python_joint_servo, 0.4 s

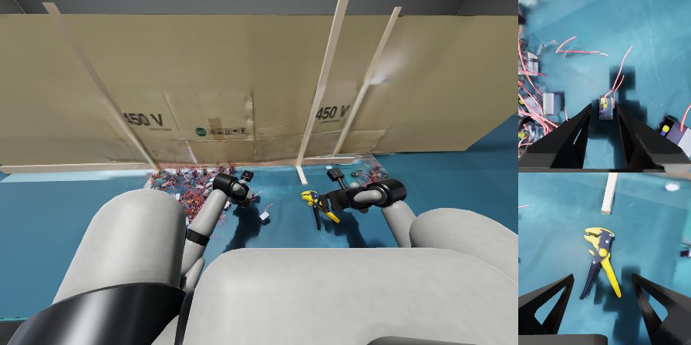R joints 23 38 14 -149 43 83 7, 412 -224 100, 48 14 -86, 28 -96 0, 90. L joints 9 23 -16 -128 18 83 4, 459 123 36, 39 -15 -91, -39 -92 -1, 39. Torso joints 653. Base. Camera 64 58 616, 70 0 -71, 0 -100 0
right.servo_j([0.405, 0.668, 0.239, -2.599, 0.757, 1.448, 0.114])
right.gripper.move(0.090)
left.servo_j([0.149, 0.402, -0.279, -2.232, 0.314, 1.443, 0.071])
left.gripper.move(0.039)
torso.move(0.653)
base.move(0.000, 0.000, 0.000)

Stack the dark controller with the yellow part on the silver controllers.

left.servo_j([0.150, 0.398, -0.285, -2.204, 0.253, 1.416, 0.025])
left.gripper.move(0.041)
